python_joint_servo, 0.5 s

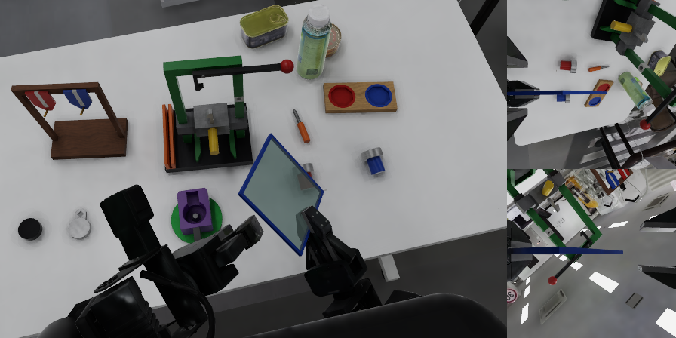R joints 1 -28 50 -73 40 -18 -64, 358 -91 147, 87 32 38, -7 -68 73, 5. L joints 15 21 -13 -137 93 46 46, 325 20 241, 54 -60 -59, -5 -72 69, 42. Camera 136 32 900, 39 -6 -92, -16 -99 0
right.servo_j([0.010, -0.484, 0.881, -1.279, 0.701, -0.311, -1.118])
right.gripper.move(0.005)
left.servo_j([0.265, 0.370, -0.229, -2.386, 1.618, 0.802, 0.808])
left.gripper.move(0.042)

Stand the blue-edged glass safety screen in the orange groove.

right.servo_j([-0.043, -0.447, 0.903, -1.221, 0.716, -0.367, -1.134])
right.gripper.move(0.000)
left.servo_j([0.263, 0.372, -0.230, -2.385, 1.619, 0.798, 0.808])
left.gripper.move(0.041)
